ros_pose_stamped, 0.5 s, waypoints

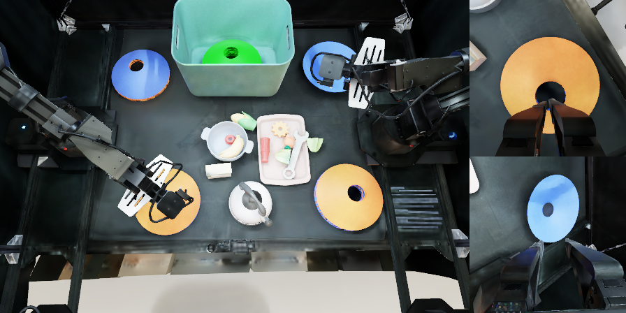R 104 -287 190, 59 3 -81, 80 -16 58, 28. L -185 205 83, -8 -12 -99, -81 58 0, 0. Camera -318 18 814, 31 -1 -95, -1 -100 1
right_pose: {position: {x: 0.1038, y: -0.2870, z: 0.1899}, orientation: {x: 0.721, y: 0.619, z: 0.247, w: 0.189}}
right_gripper: {position: 0.0277}
left_pose: {position: {x: -0.1852, y: 0.2050, z: 0.0828}, orientation: {x: 0.457, y: -0.887, z: 0.035, w: 0.064}}
left_gripper: {position: 0.0000}

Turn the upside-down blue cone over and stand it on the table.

right_pose: {position: {x: 0.1049, y: -0.3132, z: 0.0665}, orientation: {x: 0.628, y: 0.643, z: 0.311, w: 0.307}}
right_gripper: {position: 0.0403}
left_pose: {position: {x: -0.1853, y: 0.2048, z: 0.0829}, orientation: {x: 0.456, y: -0.887, z: 0.035, w: 0.064}}
